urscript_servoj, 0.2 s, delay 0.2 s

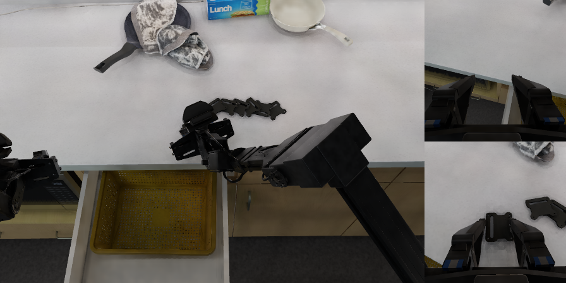R joints 43 60 -3 35 -28 -26, 500 77 30, 77 32 -55, 42 -91 6, 39. L joints 23 24 57 11 -46 -3, 370 417 123, 78 19 -59, 23 -97 0, 58. Camera -15 15 845, 50 1 -87, -1 -100 -2
servoj([0.7570, 1.0492, -0.0517, 0.6150, -0.4822, -0.4555]) # right
rq_move(107) # right
servoj([0.4049, 0.4206, 0.9884, 0.1842, -0.8083, -0.0482]) # left
rq_move(33) # left

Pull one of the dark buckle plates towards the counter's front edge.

servoj([0.8205, 1.0311, 0.0487, 0.5426, -0.5624, -0.3245]) # right
rq_move(146) # right
rq_move(31) # left
